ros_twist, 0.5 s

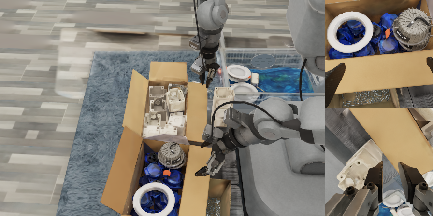R 268 -156 213, -2 0 -100, 80 -60 -1, 23. L 296 217 245, 55 -8 -83, -15 -99 -1, 100. Camera 352 844 1160, 5 -68 -74, -100 -7 -1

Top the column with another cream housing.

right_twist: {linear: {x: 0.066, y: 0.024, z: -0.003}, angular: {x: 0.00, y: -0.01, z: 0.74}}
right_gripper: {position: 0.025}
left_twist: {linear: {x: 0.000, y: 0.000, z: 0.000}, angular: {x: 0.00, y: 0.00, z: 0.00}}
left_gripper: {position: 0.100}
